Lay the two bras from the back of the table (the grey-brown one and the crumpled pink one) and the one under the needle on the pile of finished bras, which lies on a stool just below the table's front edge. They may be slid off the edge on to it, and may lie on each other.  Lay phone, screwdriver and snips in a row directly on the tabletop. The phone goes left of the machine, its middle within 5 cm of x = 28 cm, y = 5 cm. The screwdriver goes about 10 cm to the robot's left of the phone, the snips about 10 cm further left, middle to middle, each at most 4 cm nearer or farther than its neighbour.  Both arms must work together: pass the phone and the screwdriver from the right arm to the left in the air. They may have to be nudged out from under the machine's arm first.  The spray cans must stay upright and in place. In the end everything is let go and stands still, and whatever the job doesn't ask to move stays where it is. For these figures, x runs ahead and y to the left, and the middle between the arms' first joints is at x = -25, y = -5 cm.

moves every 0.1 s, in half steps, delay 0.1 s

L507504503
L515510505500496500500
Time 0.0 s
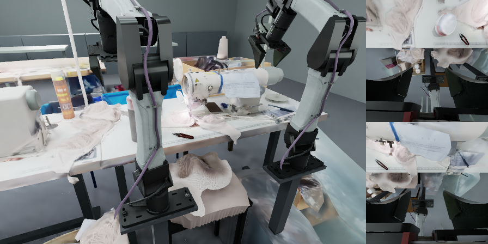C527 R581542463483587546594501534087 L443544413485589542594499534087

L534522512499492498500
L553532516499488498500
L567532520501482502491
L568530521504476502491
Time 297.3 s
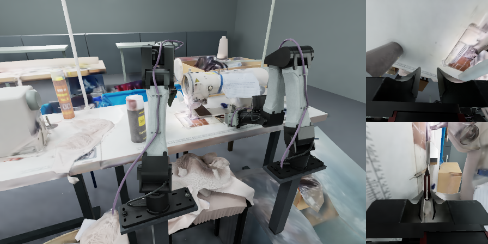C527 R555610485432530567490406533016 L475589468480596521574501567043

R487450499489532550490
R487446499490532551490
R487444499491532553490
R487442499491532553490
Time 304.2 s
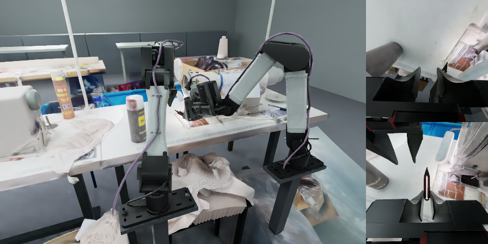C527 R498597461444529577581501559016 L475589468480596521574501567043

R450514489495484492490
R457514487496484490490
R463514486496486490490
R470514486496486490490
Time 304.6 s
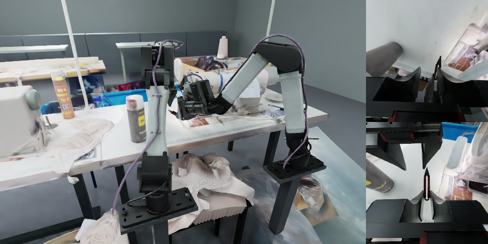C527 R490596462441530575579501562016 L475589468480596521574501567043

R473516486496486490490
R475514487496486490490
R474514488496486490490
R474514488496486490490
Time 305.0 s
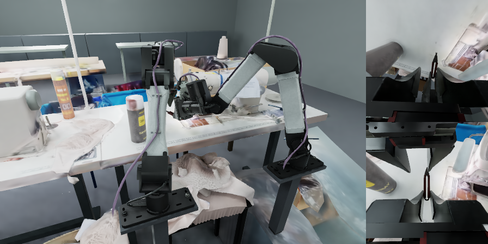C527 R487596462439530573577502563016 L475589468480596521574501567043

R477514486496488490490
R484516486498488489490
R489516486498490489490
R492516486499490491490
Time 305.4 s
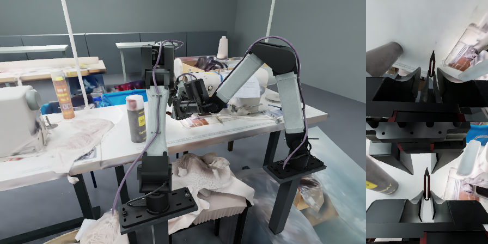C527 R485596462438531572576502564016 L475589468480596521574501567043

R493514488499490491490
R493512488499490491490
R494510490499492494490
R496508493500494496490
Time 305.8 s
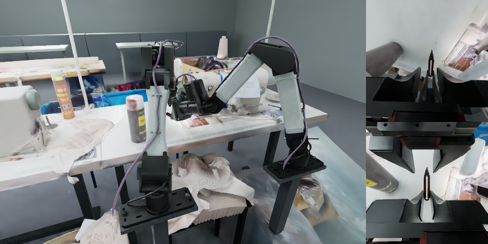C527 R484597461438532571575501566016 L475589468480596521574501567043

R498506497
hold
hold
hold
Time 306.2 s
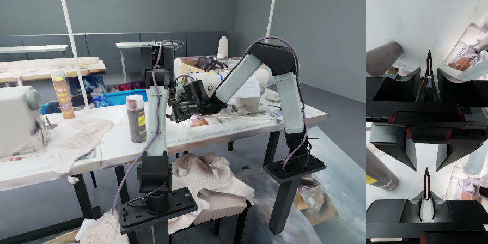C527 R484599460436534569573499568016 L475589468480596521574501567043

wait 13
L500506500
L502514499498500497500
L503526498495500496494
L504536500493500493494
L506540501493500493500
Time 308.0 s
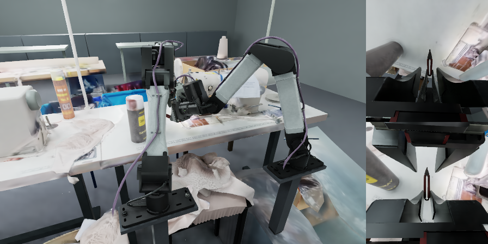C527 R484599460436534569573499568016 L475590467481596520574501567040

L504538502494500494500
L503544501494500494500
L501548502494498494500
L501548502494498494500
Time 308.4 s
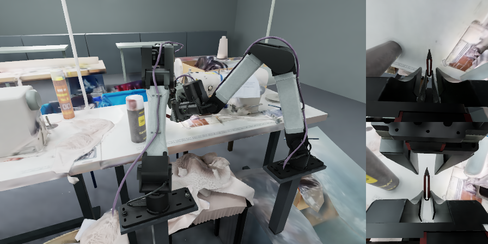C527 R484599460436534569573499568016 L476591467482597519574501567038

L500540504497500495500
L500540504
L499542503
L500534504
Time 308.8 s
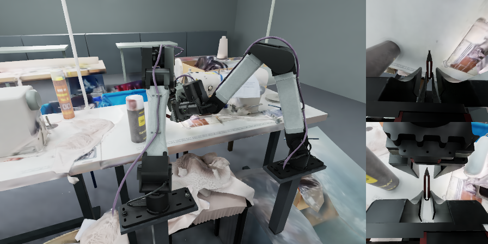C527 R484599460436534569573499568016 L476595466483597517574501567038

L500526504
L501518506
L500518504
L499518503
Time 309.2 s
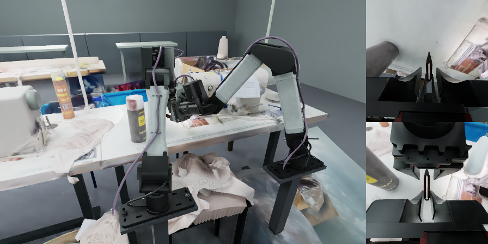C527 R484599460436534569573499568016 L476597467483597517574501567038

L498518501
L500518500
L499514498
L498510501
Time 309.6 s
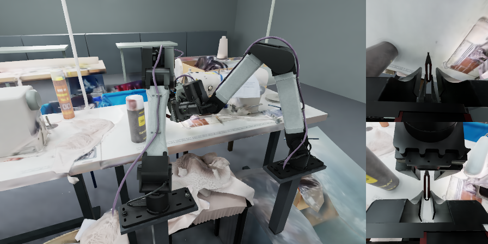C527 R484599460436534569573499568016 L477598467484597518574500567038

L496510500
L497508499
L497508499
L500504500
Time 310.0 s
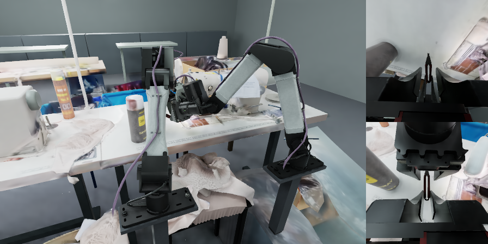C527 R484599460436534569573499568016 L477598467484597517574500567038

hold
hold
hold
hold
L500496500500500500462
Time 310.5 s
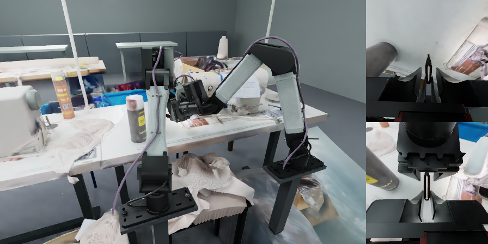C527 R484598460436534569573499568016 L477599467484597517574500567038

L500496500500500500462
L500498500500500500482
L499498503500500500483
L499496503501500502483
L499496503501500502483
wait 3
